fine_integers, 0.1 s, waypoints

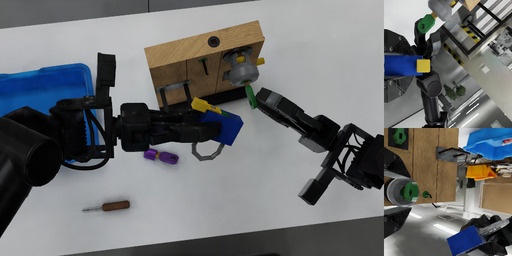R 480 -127 265, 64 77 7, -10 -2 100, 46. L 418 -19 353, -5 -98 -17, -67 -10 73, 28. Camera 233 38 1178, 22 -2 -98, -11 -99 0
48046,-12743,26538,5666,17445,18367,4598,41759,-1862,35265,16395,-6700,4987,2793

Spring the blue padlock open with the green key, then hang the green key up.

48591,-11967,26561,5609,17497,18347,4606,41693,-1856,35170,16406,-6696,5046,0
